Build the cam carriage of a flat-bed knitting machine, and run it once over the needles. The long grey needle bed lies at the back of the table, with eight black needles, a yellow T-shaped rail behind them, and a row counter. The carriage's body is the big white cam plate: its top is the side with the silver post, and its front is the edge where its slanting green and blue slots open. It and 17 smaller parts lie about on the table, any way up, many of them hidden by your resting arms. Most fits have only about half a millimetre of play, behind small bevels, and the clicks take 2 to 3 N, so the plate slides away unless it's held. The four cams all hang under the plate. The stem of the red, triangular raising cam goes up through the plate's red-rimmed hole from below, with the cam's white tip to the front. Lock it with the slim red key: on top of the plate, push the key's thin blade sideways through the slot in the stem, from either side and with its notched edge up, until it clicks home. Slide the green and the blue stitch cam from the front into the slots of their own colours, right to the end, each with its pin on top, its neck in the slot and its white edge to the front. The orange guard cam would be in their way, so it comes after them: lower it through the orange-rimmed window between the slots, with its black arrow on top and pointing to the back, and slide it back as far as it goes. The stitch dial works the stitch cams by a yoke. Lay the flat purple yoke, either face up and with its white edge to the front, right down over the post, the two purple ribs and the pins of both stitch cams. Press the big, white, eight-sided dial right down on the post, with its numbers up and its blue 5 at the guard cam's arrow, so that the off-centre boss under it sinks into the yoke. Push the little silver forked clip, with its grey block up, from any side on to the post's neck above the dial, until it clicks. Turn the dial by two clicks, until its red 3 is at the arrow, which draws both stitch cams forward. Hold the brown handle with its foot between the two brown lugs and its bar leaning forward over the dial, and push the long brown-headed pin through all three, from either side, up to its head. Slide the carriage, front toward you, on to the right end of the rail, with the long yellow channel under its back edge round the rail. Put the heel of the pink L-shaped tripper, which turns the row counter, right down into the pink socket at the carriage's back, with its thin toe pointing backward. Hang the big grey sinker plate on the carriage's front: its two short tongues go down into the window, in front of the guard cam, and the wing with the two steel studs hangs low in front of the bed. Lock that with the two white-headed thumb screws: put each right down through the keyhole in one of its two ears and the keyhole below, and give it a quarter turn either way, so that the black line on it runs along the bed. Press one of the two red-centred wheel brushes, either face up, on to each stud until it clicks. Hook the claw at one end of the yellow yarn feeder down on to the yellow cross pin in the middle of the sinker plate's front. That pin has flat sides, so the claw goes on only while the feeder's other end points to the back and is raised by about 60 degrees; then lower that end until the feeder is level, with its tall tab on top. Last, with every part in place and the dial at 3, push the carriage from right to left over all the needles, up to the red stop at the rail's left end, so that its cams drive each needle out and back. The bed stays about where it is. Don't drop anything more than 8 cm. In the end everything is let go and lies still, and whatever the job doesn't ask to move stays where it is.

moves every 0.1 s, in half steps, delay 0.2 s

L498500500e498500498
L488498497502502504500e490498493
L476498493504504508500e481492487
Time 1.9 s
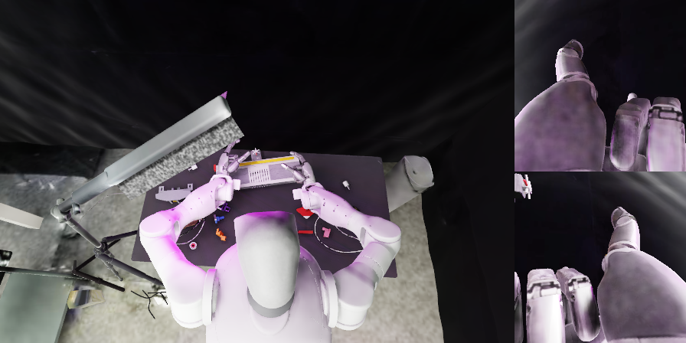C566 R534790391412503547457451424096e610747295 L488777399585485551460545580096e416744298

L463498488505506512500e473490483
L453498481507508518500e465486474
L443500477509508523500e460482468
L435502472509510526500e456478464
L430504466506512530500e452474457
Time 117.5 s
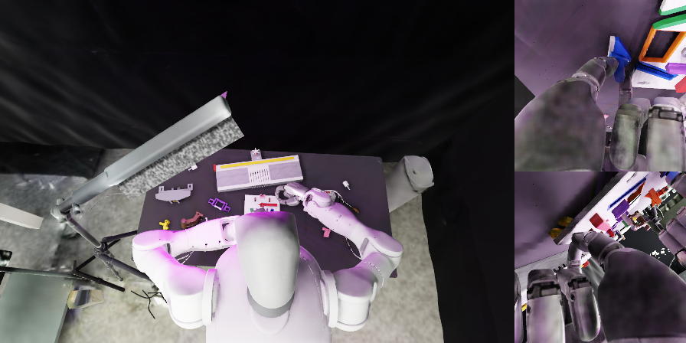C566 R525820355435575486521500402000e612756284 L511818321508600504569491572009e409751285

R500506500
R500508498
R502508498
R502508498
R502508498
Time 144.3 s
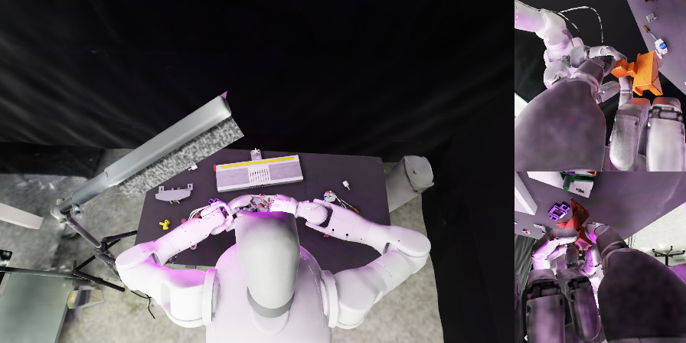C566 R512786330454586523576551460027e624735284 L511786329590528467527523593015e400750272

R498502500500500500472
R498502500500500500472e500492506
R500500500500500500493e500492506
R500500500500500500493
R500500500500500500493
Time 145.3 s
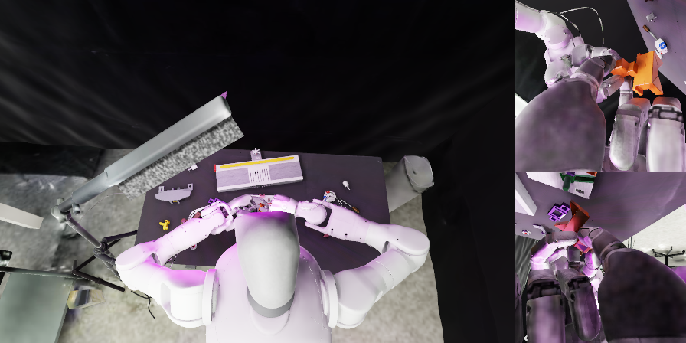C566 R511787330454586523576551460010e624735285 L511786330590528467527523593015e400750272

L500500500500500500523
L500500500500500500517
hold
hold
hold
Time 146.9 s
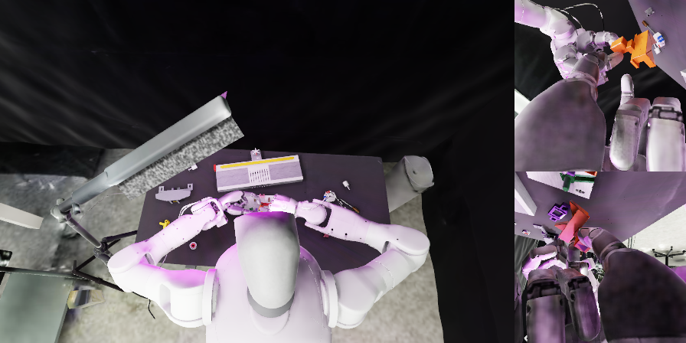C566 R511787330454586523576551460010e624735285 L501782333590528467527523593033e397745270

hold
hold
L500500500500500500466
L500500500500500500466
L500500500500500500492
hold
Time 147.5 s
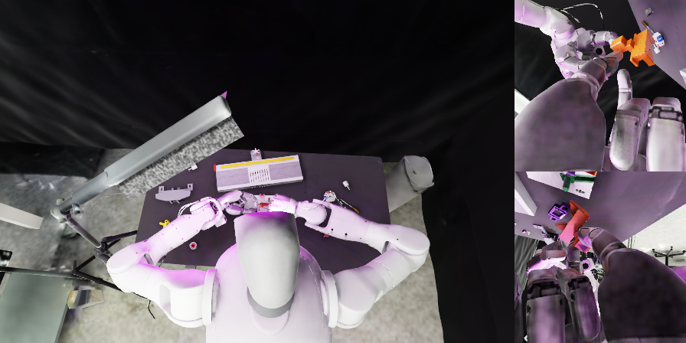C566 R511787330454586523576551460010e624735285 L501782333590528467527523593004e397745270

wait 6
L498506502502500502500e500500502
L496520508507500510500e502502504
L491536514517502521500e504502506
L487550519523502527500e505504510
L481560527526502531500e507504512
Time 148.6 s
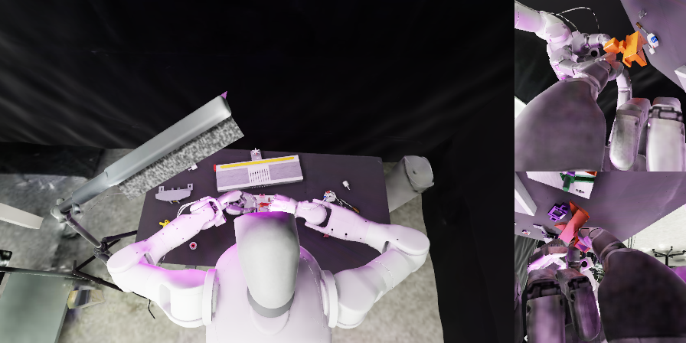C566 R511787330454586523576551460010e624735285 L500785334588535468526521594000e397745271

L474562533530504536500e507504514
L472560537534504538500e507504514
L470556538534504536500e507504514
L470548536530506532500e507504514
L474538533525506527500e507502512
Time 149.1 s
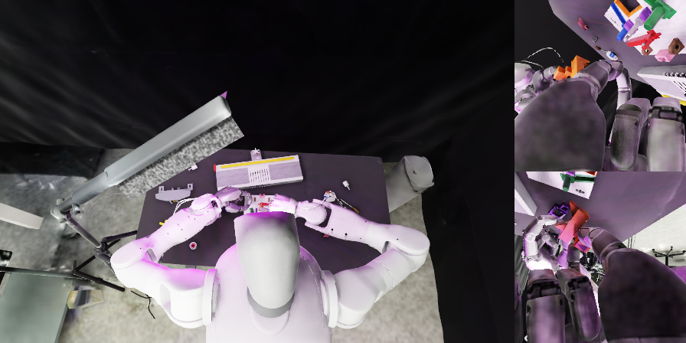C566 R511787330454586523576551460010e624735285 L494802343570568480525502597000e398745274

L481526527519504521500e505502510
L489514515511502513500e504500506
L496506506e500500502
hold
hold
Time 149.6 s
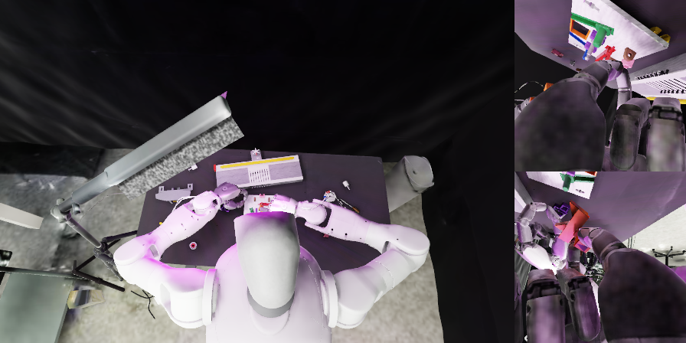C566 R511787330454586523576551460010e624735285 L488809349555583491530490595000e400746276

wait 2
L504506506504500504500e504504504
L515524521515502513500e517516515
L528536536525504521500e530526530
L540536542531506526500e540528536
L540526540531506524500e538524534
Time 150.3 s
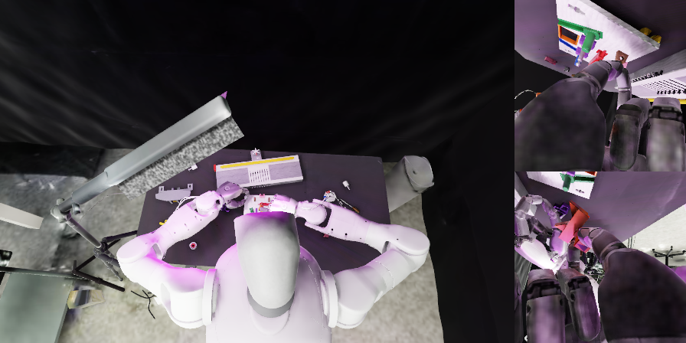C566 R511787330454586523576551460010e624735285 L490813352549587498532485594000e402748278

L529514528519504515500e527516521
L513504511508502504500e512506509
hold
hold
hold
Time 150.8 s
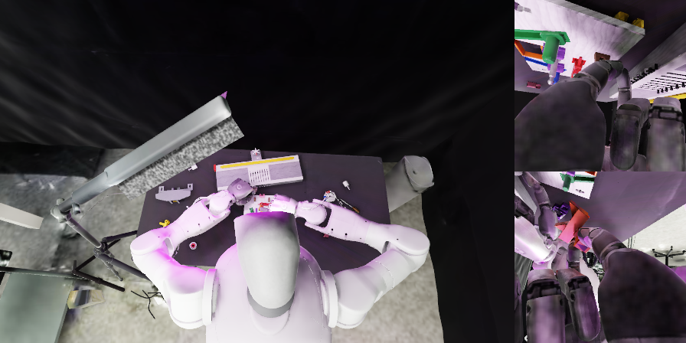C566 R511787330454586523576551460010e623735285 L497818359536592512538473588000e409752284

hold
R492506498500496498493e493500510
R476524491499488490493e478498533
R463548480501478478493e457492562
R459564476504470466493e438480581
R469574480508466456493e423466588
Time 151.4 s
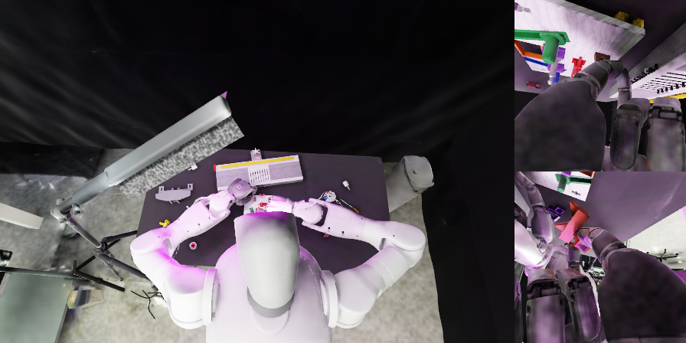C566 R508791329458589520581546465010e620734290 L497818359536592513538473588000e409752284

R488576491515468451493e417454584
R508568506517472451493e420448568
R519550517516478459493e433454548
R517528515511486473493e458470528
R508510506505494488493e483488511
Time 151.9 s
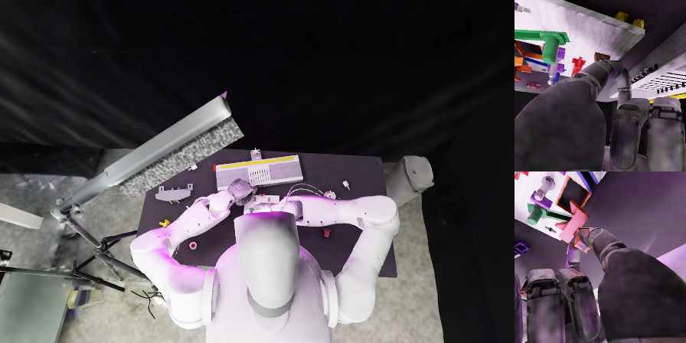C566 R505809327491597522599511492010e602725309 L497818359536592513538473588000e409752284

hold
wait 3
L500502500
L500506502
L500508500
L500508498
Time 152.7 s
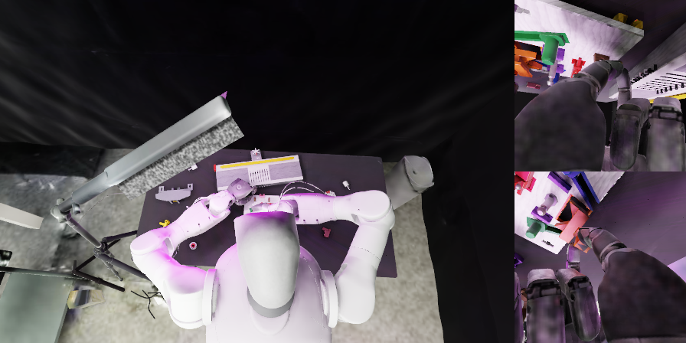C566 R507812328499597525600502497010e597721313 L496818360536592513538473588000e409752284

L502508498
L502508500
L502506500
L500506498
L500508498
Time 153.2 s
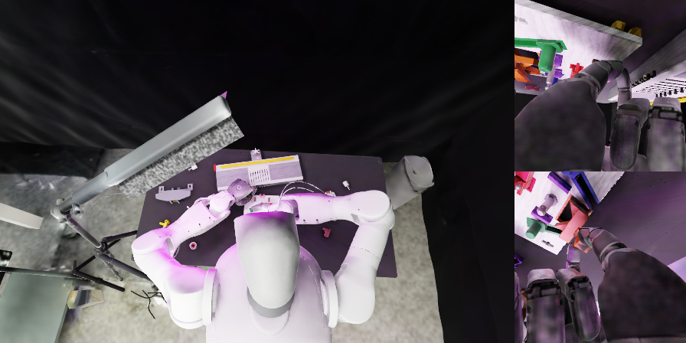C566 R507812328499597525600502497010e597721313 L496820360536592513538473589000e410753284

L502506498
L502504498
L500506500
L500504500
hold
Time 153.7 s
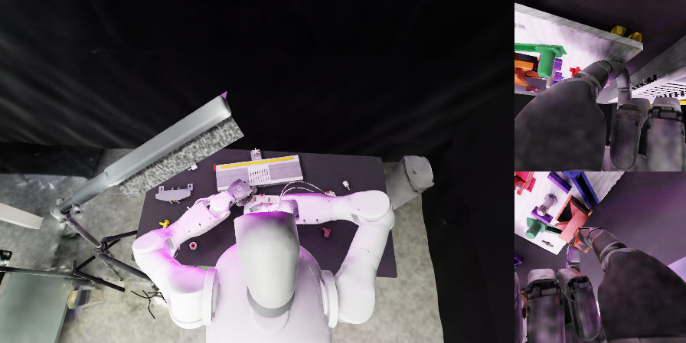C566 R507812328499597525600502497010e597721313 L496821360536592513538473588000e410754284

L500504498
L500504498
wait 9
L500504498
L500506498
L500506496
L500506496
L500506496
L500506496
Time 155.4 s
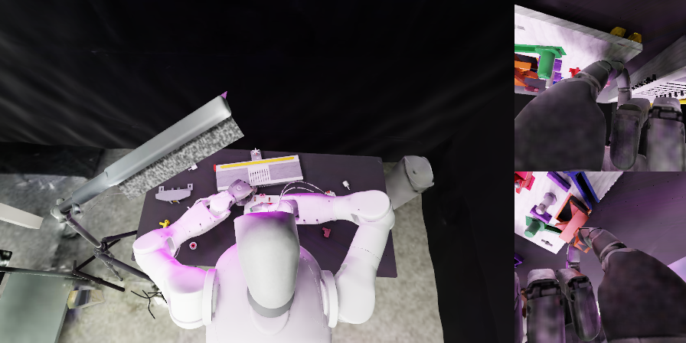C566 R507812328499597525600502497010e597721313 L497821360537592514538472588000e410754285

L500506496
L500506496
L498506496
L498506496
L500506496
L500506496
L498506496
L498506496
L500506496
R500504500 L500506496
R500506502500502500493 L498506496
R500506502 L498506496
R500506500500504498493e483482509 L498506496
R500506500e481476511 L500506496
R498504502 L500506496
R500506500 L498506496
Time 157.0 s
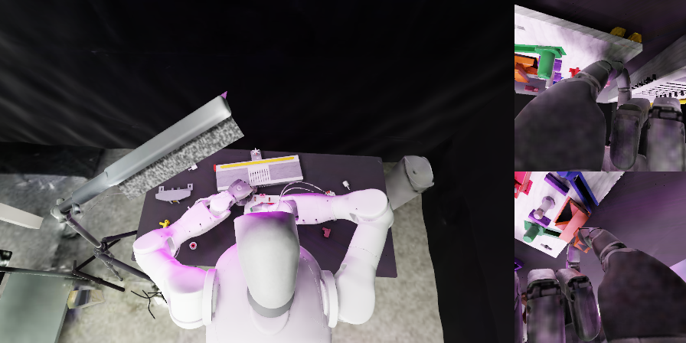C566 R507813328500597525600501495010e595720313 L497821360537592514538472588000e410754285

R500504500 L498506496
R500504500e488486505 L498506496
R500506500e486484507 L498506496
R500504500 L500506496
L500506496
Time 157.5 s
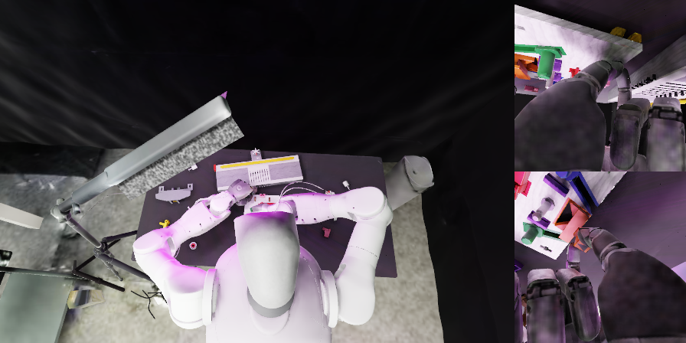C566 R507814329500597526600501495010e593718315 L497821360537592514538472588000e410754285

L498506496
L498506496
L498506496
L498506496
L500506496
L500506496
L498506496
L498506496
L498506496
L498506496
L498506496
L498506496
R500506500 L500506496
R500512500 L500506496
R500512500 L498506496
R500510502 L498506496
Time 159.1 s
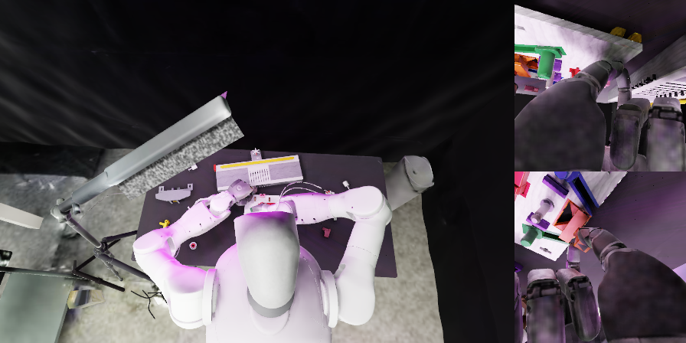C566 R507816329500597525600501494010e592717315 L497821360537592514538472588000e411754285

R500510502e486490505 L498506496
R500506502e484486507 L498506496
R500500504 L498506496
R500500506 L498506496
R500500506 L498506496
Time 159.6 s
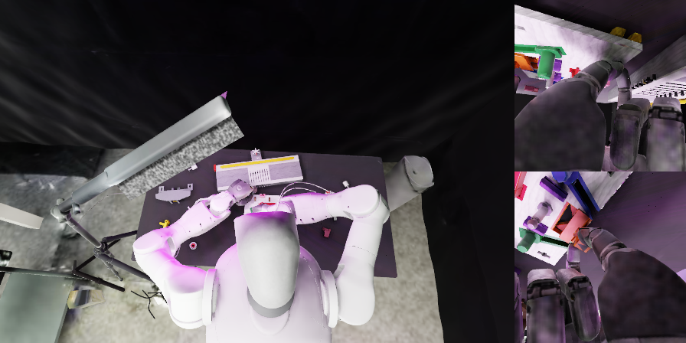C566 R507818329500597525600501495010e590717316 L497821360537592514538472588000e411754285

R500500508 L498506496
R502500508 L500506496
R502500508e490488503 L500506496
R500500506e488486505 L498506496
R500500506 L498506496
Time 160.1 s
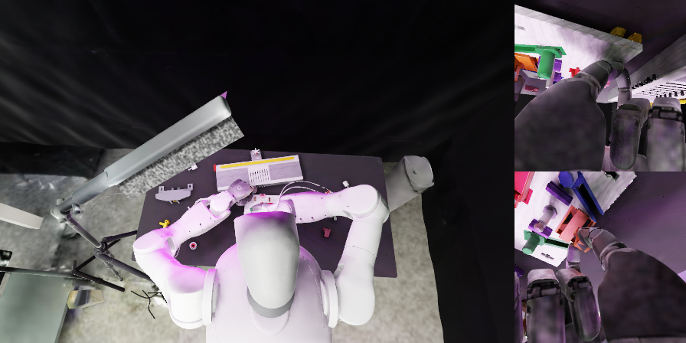C566 R507818330500597525600501494010e589717316 L497821360537592514538472588000e411754285

R500500506 L498506496
R502500508 L498506496
R502500508 L498506496
R500500506 L500506496
R500500506 L500506496
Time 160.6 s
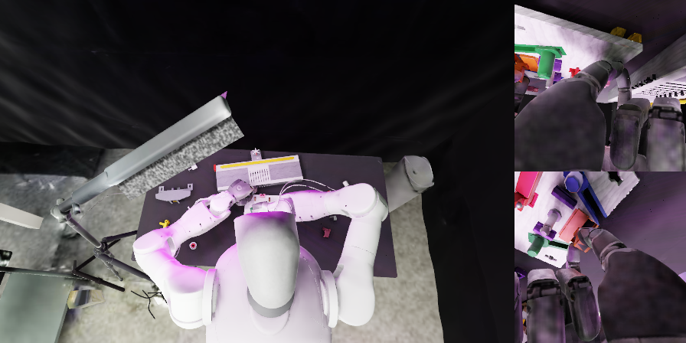C566 R507818332500597525600501494010e588715317 L497821360537592514538472588000e411754285

R500500506 L498506496
R500500506 L498506496
R500500504 L498506496
Re494492502 L498506496
R500500504e494492502 L500506496
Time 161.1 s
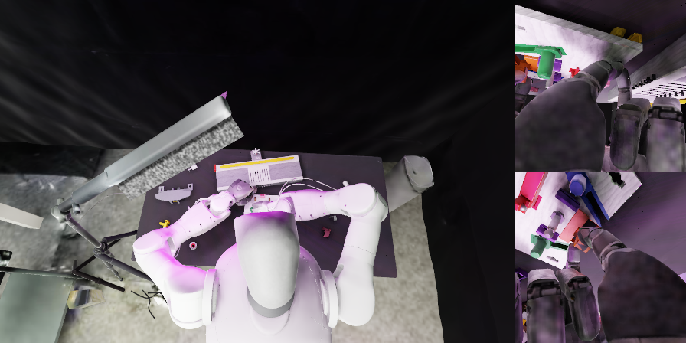C566 R507818333500597525600501495010e588715317 L497821360537592514538472588000e411754285

L500506496
L498506496
L498506496
L498506496
L498506496
L500506494
L500506494
L498506496
L498506496
L500506494
R500500502 L500506494
L498506496
R500500502500500500522 L498506496
R500500502500500500522 L500506494
R500500502500500500515 L498506494
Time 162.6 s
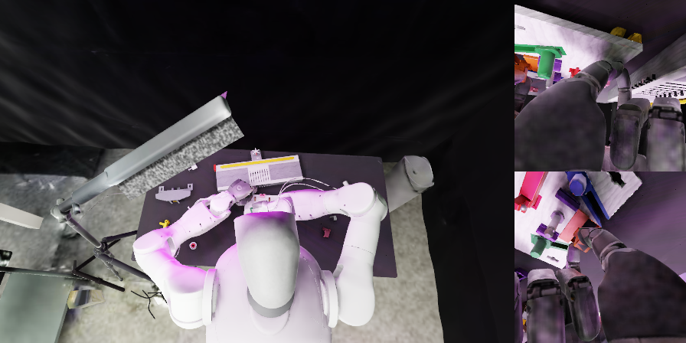C566 R507818333500597525600501495010e587714317 L497821360537592514538472588000e411754285

L498506496
L500506496
L500506496
L498506496
L498498496
L498492496
L500488498
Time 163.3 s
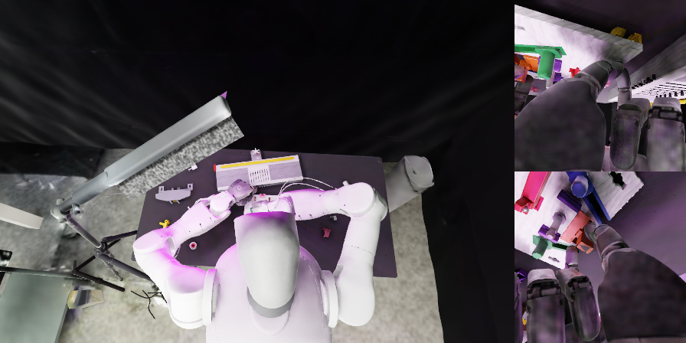C566 R507818333500597525600501495026e587714317 L497821360537592513538472588000e410754285

L500486500
L500486500
L500488500
L500494500
R500496498
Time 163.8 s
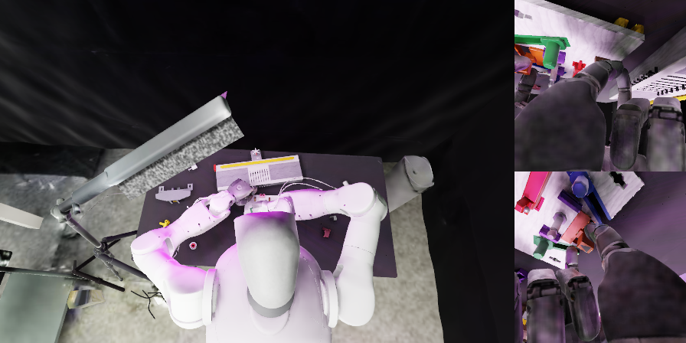C566 R507818333500597525600501495026e587714317 L497819359536592513538473588000e409753284

R500492498
R502492500
R502492498
R502492498
R502494500
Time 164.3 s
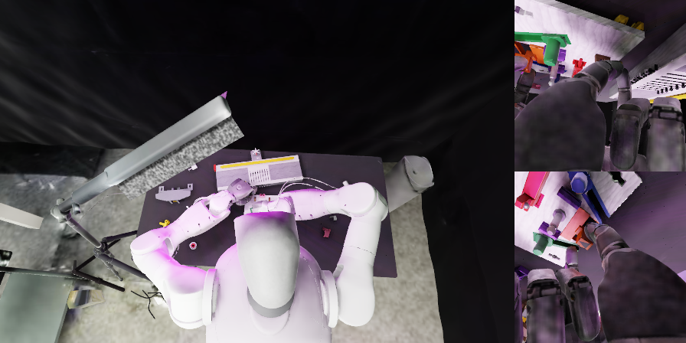C566 R507816332500597525600501495026e587713317 L497818359536592513538473588000e409752284

R500494500
R500492500
R502492500
R502494500
R502494500
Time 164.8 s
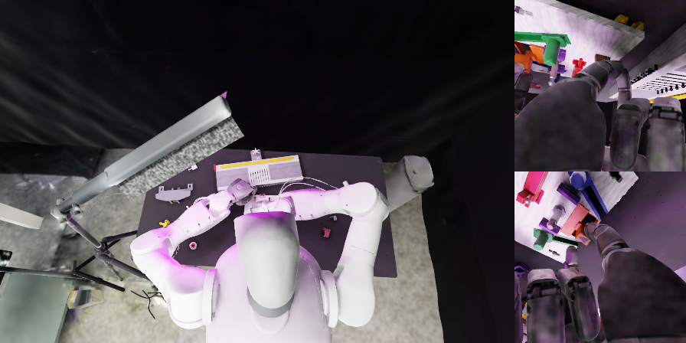C566 R507815332500597525600501495026e588712317 L497818359536592513538473588000e409752284

R502494500
R502494500
R500496500
hold
hold
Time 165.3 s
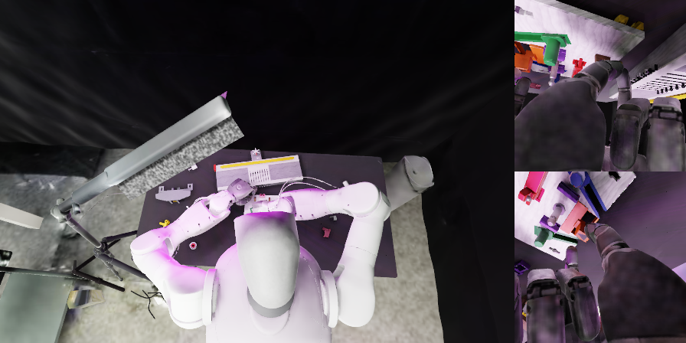C566 R507813332500597525600501495026e588711316 L497818359536592513538473588000e408751284

hold
L470492500496502504500e484480499
L404470499487508513500e450434493
L356448492481508517500e431404480
L380450492485504511500e445422475
L446476495494502504500e477466487
L490496497
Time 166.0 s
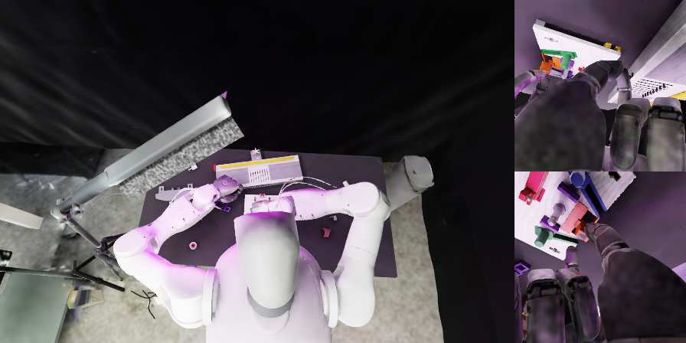C566 R507813332500597525600501495026e588711316 L477811358529596502544485589000e400740282

hold
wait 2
L470516496496500502500e496494498
L404548489486498505500e488480491
L353562480482496507500e483472485
L373542481488498505500e485476485
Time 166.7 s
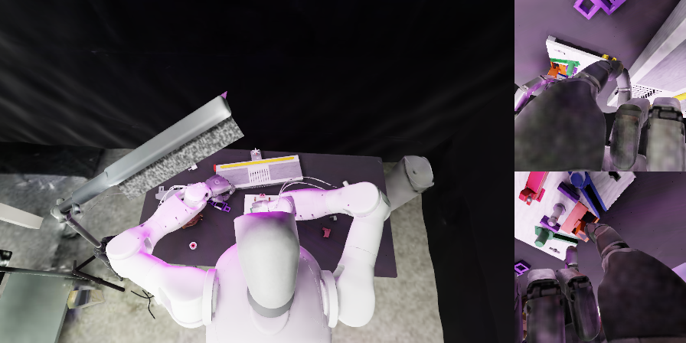C566 R507813332500597525600501495026e588711316 L467813357527596497544490589000e397736280

L442514491e494490494
L490502499
hold
hold
hold
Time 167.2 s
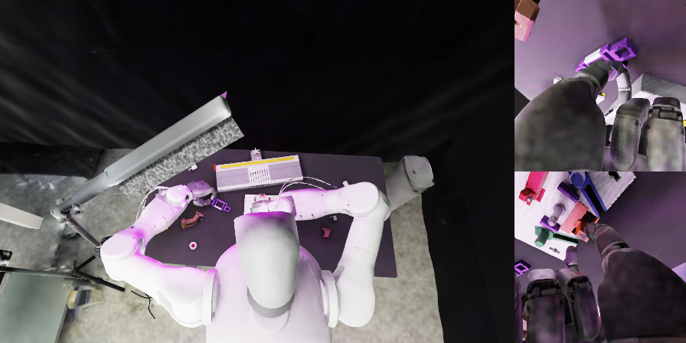C566 R507813332500597525600501495026e588711316 L448820354525596490543498590000e395732278

L502502500500500500515
L502504500500500500515
L502504500500500498526
L502504500500500498517
L502504500498500500523
L502506500498500500516
L502506498500500500521
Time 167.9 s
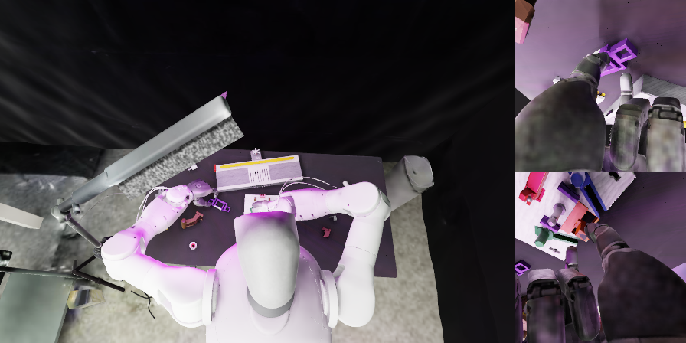C566 R507813332500597525600501495026e588711316 L448821354525596490544498590031e395732279

L502508498500500500515
L500506500500498500508
L502506498
L502508498
L502508498
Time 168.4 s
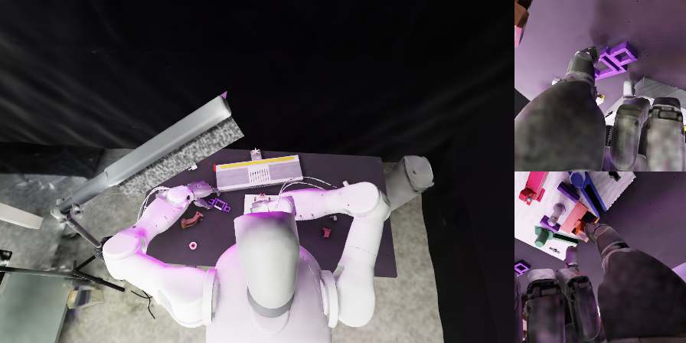C566 R507813332500597525600501495026e588711316 L449822354526596490543498590055e395733279

L502508500
L502508500
L502508498
L500506498
L500504500500500500460
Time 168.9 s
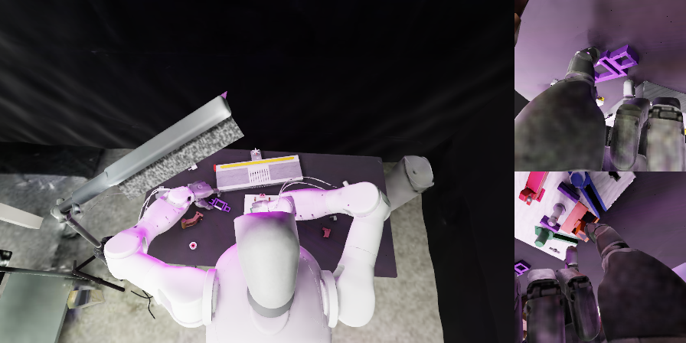C566 R507813332500597525600501495026e588711316 L449824353526596490543498590055e396734280

L500502500500500500460
L500502500500502500467
L500502500500500500467
L500500500500500500467
hold
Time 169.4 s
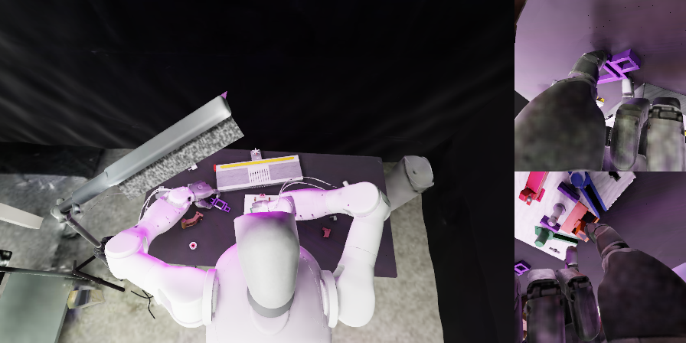C566 R507813332500597525600501495026e588711316 L449824353526596490543498590037e396734280

hold
hold
hold
R492484498493510510500e525514491
R484450501481534527500e572540470
R495426516472552537500e603558447
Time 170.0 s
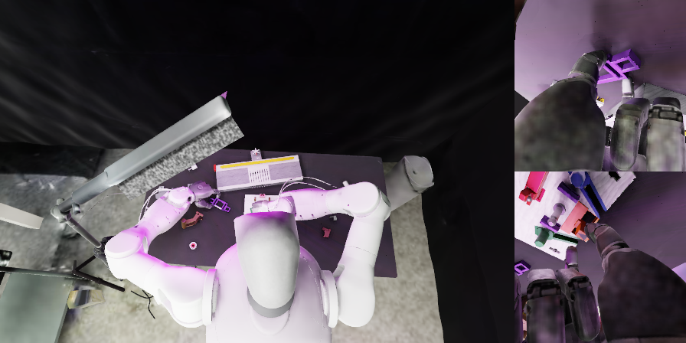C566 R506812332499597524600503493026e590712316 L449824353526596490543498590037e396734280

R511436525478542529500e585544450
R511474515491518514500e537518476
R504496502
hold
hold
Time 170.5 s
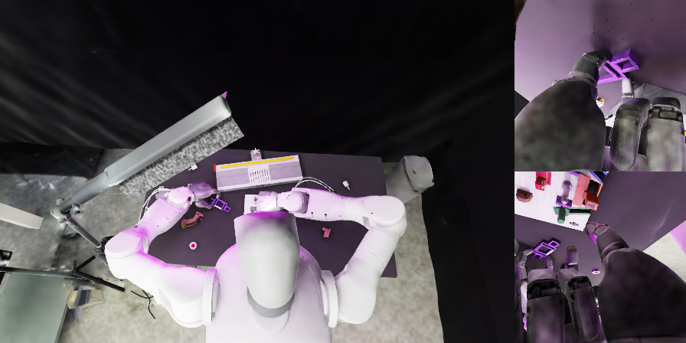C566 R506800334483598512591520464026e606721307 L449824353526596490543498590037e396734280

hold
R504498504498506504500e508508492
R517490517491520512500e532528472
R544484536485538521500e559546445
R585486553481554523500e577552416
R625494559479562521500e582546394
R655502552481562515500e574528386
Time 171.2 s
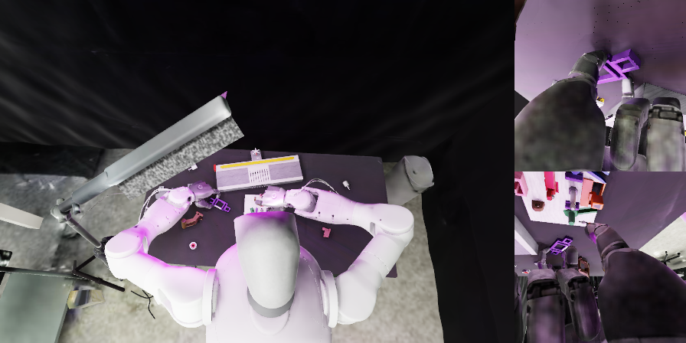C566 R512797340474596508579526445026e614727299 L449824353526596490543498590037e396734280

R666506541488556507500e562508389
R645506524492544502500e545494410
R594504511494528498500e525490445
R538500504496510498500e509496480
R506500500
